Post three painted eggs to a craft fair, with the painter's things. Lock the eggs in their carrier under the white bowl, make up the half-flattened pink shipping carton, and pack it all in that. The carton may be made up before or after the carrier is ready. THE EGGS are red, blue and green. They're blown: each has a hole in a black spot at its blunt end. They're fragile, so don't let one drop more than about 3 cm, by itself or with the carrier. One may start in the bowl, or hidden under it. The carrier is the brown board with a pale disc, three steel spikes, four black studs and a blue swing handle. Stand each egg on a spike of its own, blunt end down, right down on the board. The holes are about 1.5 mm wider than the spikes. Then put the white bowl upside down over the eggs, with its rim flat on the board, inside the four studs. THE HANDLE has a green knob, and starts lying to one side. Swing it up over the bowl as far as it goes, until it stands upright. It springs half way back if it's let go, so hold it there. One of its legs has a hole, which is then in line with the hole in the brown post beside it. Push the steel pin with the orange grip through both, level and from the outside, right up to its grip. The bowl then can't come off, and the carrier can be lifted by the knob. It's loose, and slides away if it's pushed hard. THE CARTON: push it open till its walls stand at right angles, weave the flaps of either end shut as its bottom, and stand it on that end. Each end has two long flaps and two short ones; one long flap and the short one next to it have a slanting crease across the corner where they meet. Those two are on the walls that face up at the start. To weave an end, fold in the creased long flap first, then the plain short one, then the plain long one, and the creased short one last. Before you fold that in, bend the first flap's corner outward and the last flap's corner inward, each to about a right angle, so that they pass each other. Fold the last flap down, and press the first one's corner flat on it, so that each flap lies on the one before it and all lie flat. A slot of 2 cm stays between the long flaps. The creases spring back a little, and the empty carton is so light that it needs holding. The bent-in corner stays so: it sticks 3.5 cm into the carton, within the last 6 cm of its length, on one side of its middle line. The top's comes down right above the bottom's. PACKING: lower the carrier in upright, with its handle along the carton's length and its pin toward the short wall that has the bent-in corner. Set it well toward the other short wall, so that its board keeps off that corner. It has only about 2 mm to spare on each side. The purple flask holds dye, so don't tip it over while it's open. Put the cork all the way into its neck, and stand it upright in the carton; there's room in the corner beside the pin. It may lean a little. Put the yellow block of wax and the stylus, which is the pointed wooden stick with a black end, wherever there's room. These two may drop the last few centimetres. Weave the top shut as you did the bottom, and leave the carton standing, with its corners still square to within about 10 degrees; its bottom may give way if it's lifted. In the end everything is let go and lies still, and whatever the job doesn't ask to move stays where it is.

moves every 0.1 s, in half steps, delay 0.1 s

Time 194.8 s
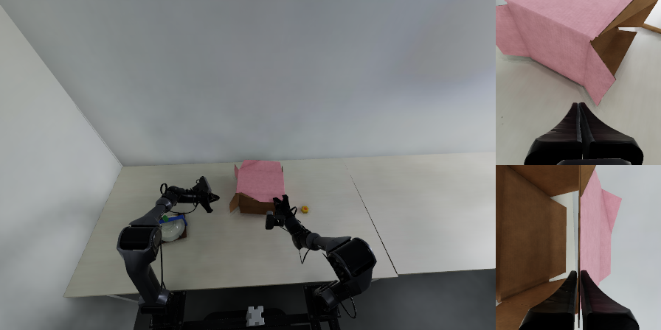C551 R534709369473535590505407537003 L469715372567567531546495412000

R473492480504524500498 L474484496494468515500
R466492477505522498498 L474482494494466515500
R478492491504516500498 L477486499498474510500
R481494494503514499498 L478490502499478508500
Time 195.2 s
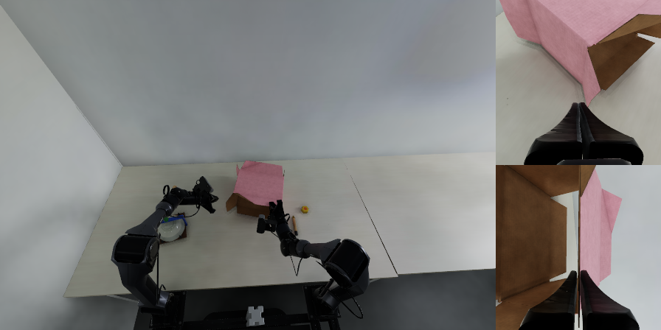C551 R530709364482534592508407536003 L469712369558573536558494419000

R478494495503514499498 L476490505501480509500
R474494494503512499498 L476490505501480509500
R477494497504512500498 L478490506501482509500
R479494498504510502498 L478490506501482507500
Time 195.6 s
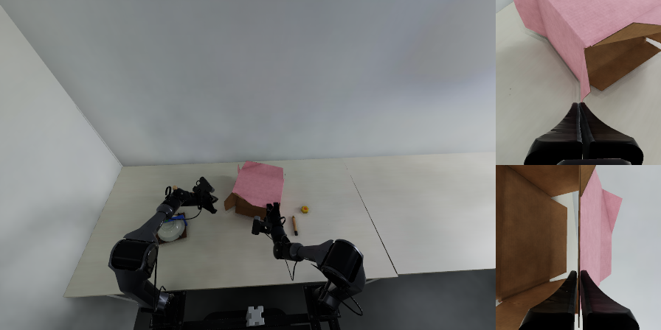C551 R528709362488534593510407535003 L468711368554575538563495422000

R479494498502508501498 L478490506501484507500
R479496498502508501498 L478490506501484507500
R479496498502508501498 L479490509501484507500
R483496499 L480490511504488506500
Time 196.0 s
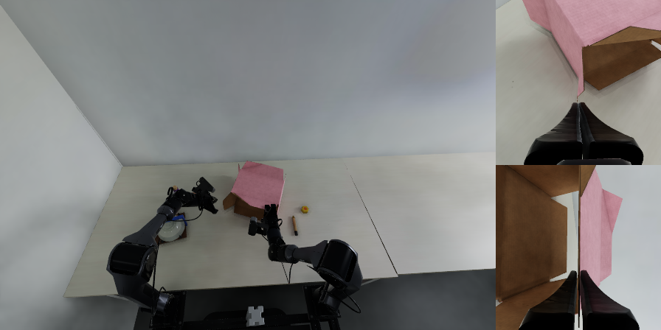C551 R526709361492534594512407534003 L467710367549577539567495426000

R487496501 L481492514505490504500
R490496504 L481492516506492502500
R491496505 L481492516506494502500
R491496507 L482492517507494503500
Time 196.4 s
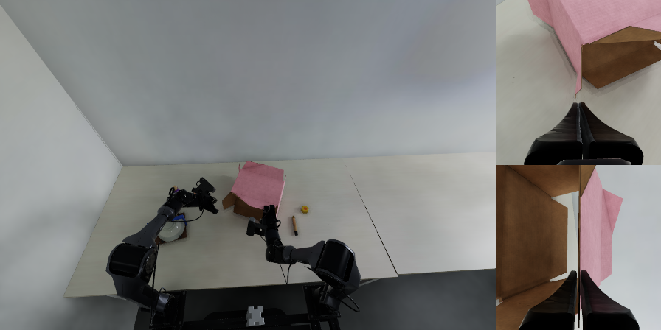C551 R526709360494533594512407534003 L467710366548579539568495427000

R491496507 L482492517507494503500
R491496507 L481492516507494503500
R491496505 L481492514506494502500
R491496505 L481492514506494502500
R491496505 L481492514506494502500
R491496505 L481492514506494502500
